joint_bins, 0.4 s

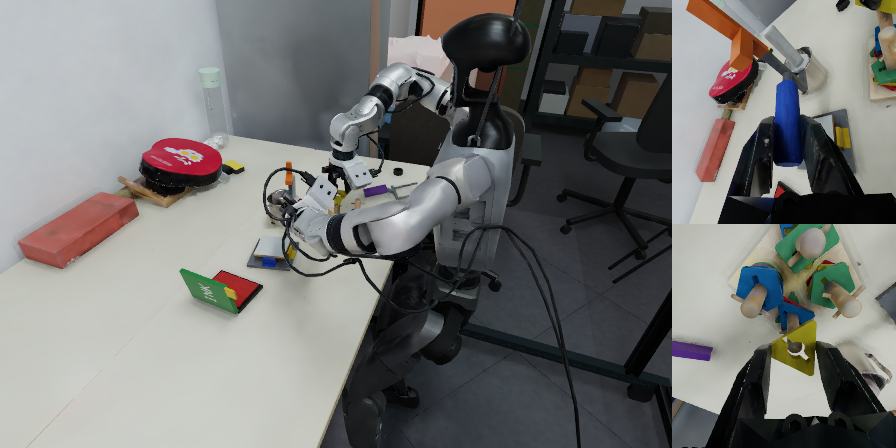R joints -106 -39 97 -10 13 23 69, 280 -42 106, 9 -10 -99, 60 80 -3, 35. L joints -66 90 -88 -7 -31 -26 -7, 334 127 147, 61 -71 -36, -67 -21 -72, 20. Camera -16 792 627, 28 -77 -57, -94 -35 0

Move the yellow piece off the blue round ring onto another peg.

142 117 119 156 137 83 130 77 128 128 128 128 128 128 128 24
